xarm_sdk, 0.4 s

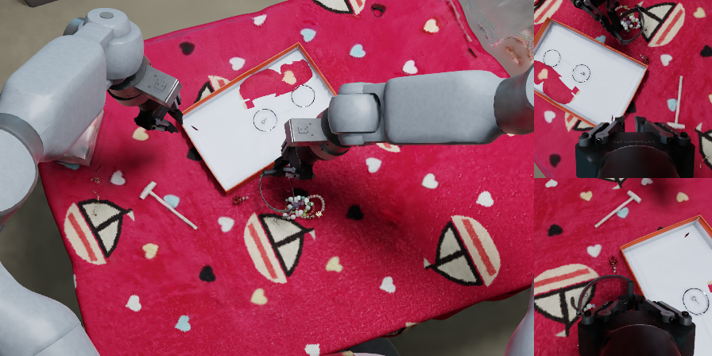R 440 -18 65, 2 44 -90, 100 -5 0, 9. L 534 143 159, -10 -21 -97, -76 64 -6, 16. Camera 132 61 1302, 24 -5 -97, -20 -98 0
right.set_servo_cartesian([439.8, -17.6, 65.2, -179.7, -26.2, 86.9])
right.set_gripper_position(77)
left.set_servo_cartesian([534.5, 143.2, 159.2, -176.7, -12.9, -130.9])
left.set_gripper_position(131)

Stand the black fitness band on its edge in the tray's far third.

right.set_servo_cartesian([489.3, 10.6, 65.8, -180.4, -26.7, 81.4])
right.set_gripper_position(0)
left.set_servo_cartesian([534.7, 143.2, 159.4, -176.7, -12.9, -130.9])
left.set_gripper_position(137)
